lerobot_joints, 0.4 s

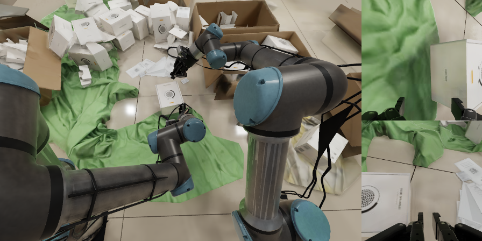R joints 98 -47 75 -118 -51 86, 689 18 97, -8 63 -77, 98 19 6, 18. L joints 19 -67 119 -149 -52 12, 451 -24 54, 61 10 -79, 77 13 62, 73. Camera 69 1 751, 46 -2 -89, -3 -100 1
{"right_j1.pos": 98.0, "right_j2.pos": -47.2, "right_j3.pos": 74.5, "right_j4.pos": -117.8, "right_j5.pos": -50.7, "right_j6.pos": 86.0, "right_grip.pos": 20, "left_j1.pos": 18.8, "left_j2.pos": -67.2, "left_j3.pos": 119.0, "left_j4.pos": -149.0, "left_j5.pos": -52.5, "left_j6.pos": 11.9, "left_grip.pos": 84}

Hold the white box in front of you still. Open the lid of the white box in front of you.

{"right_j1.pos": 98.4, "right_j2.pos": -48.2, "right_j3.pos": 78.3, "right_j4.pos": -122.1, "right_j5.pos": -52.5, "right_j6.pos": 87.7, "right_grip.pos": 0, "left_j1.pos": 20.4, "left_j2.pos": -65.8, "left_j3.pos": 120.0, "left_j4.pos": -153.9, "left_j5.pos": -53.4, "left_j6.pos": 16.2, "left_grip.pos": 84}
